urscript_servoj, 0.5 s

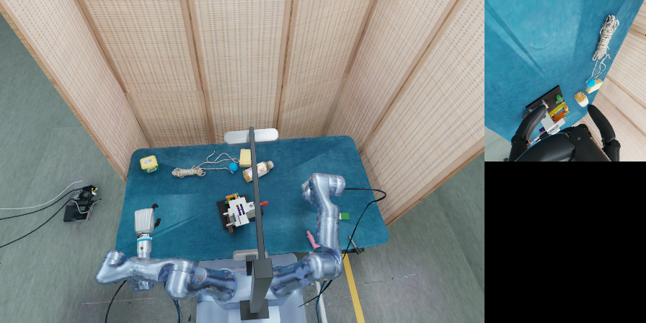R joints 96 -62 -28 -101 -150 -27 106, 395 -345 131, -48 -10 -87, 87 9 -49, 17, tips -29 100 107, -50 113 131, -52 87 95, -55 85 65, -70 83 53. L joints -15 -72 11 -93 74 107 9, 332 409 206, 53 -50 -69, 82 7 57, 50, tips 25 94 124, 45 132 140, 38 76 82, 48 74 63, 62 70 51. Camera -181 36 1406, 54 -2 -84, -6 -100 -1
servoj([1.6706, -1.0775, -0.4949, -1.7571, -2.6093, -0.4706, 1.8472]) # right
rq_move(209) # right
set_thumb([-0.029, 0.100, 0.107]) # right
set_index([-0.050, 0.113, 0.131]) # right
set_middle([-0.052, 0.087, 0.095]) # right
set_ring([-0.055, 0.085, 0.065]) # right
set_little([-0.070, 0.083, 0.053]) # right
servoj([-0.2572, -1.2613, 0.1945, -1.6247, 1.2842, 1.8611, 0.1623]) # left
rq_move(121) # left
set_thumb([0.025, 0.094, 0.124]) # left
set_index([0.045, 0.132, 0.140]) # left
set_middle([0.038, 0.076, 0.082]) # left
set_ring([0.048, 0.074, 0.063]) # left
set_little([0.062, 0.070, 0.051]) # left

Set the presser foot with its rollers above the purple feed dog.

servoj([1.7700, -1.0133, -0.5202, -1.7410, -2.6713, -0.1042, 1.6976]) # right
rq_move(255) # right
set_thumb([-0.029, 0.100, 0.108]) # right
rq_move(115) # left
set_thumb([0.024, 0.095, 0.124]) # left
set_index([0.045, 0.131, 0.140]) # left
